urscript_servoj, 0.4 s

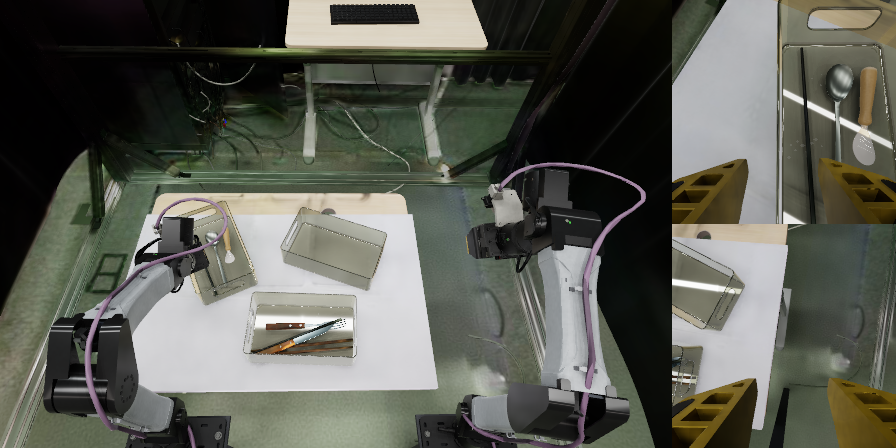R joints -9 82 98 -79 -10 -14, 309 -328 303, 46 11 -88, 14 -99 -5, 46. L joints -1 90 54 -21 -16 -23, 382 347 107, 54 26 -80, 44 -90 1, 47. Camera -103 -1 959, 57 -3 -82, -1 -100 3
servoj([-0.1627, 1.4287, 1.7056, -1.3820, -0.1806, -0.2437]) # right
rq_move(132) # right
servoj([-0.0250, 1.5673, 0.9468, -0.3656, -0.2738, -0.3931]) # left
rq_move(128) # left

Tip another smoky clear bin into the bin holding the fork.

servoj([-0.1967, 1.3540, 1.6976, -1.4285, -0.1204, -0.2006]) # right
rq_move(131) # right
rq_move(130) # left
